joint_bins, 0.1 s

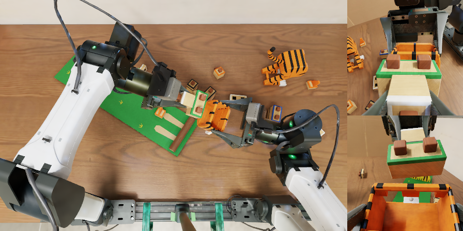R joints 2 62 20 37 -72 -10, 241 -89 255, 31 95 -3, 95 -31 10, 78. L joints -18 98 91 -72 66 90, 274 5 299, -20 -89 -40, -94 29 -19, 31. Camera 65 33 784, 33 -1 -95, -1 -100 0

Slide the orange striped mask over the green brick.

128 128 129 128 128 128 103 128 128 128 128 128 128 0
